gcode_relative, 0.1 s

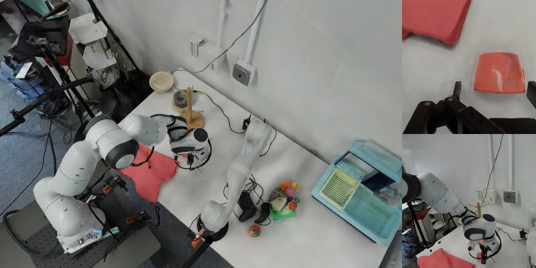R 602 -5 27, -6 21 -98, 73 67 10, 80. Camera 256 -511 1484, 29 35 -89, 77 -64 1

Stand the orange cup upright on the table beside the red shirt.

G91 G1 X-0.1 Y0.4 Z1.2 A3.6 B3.4 C0.7 S79.6
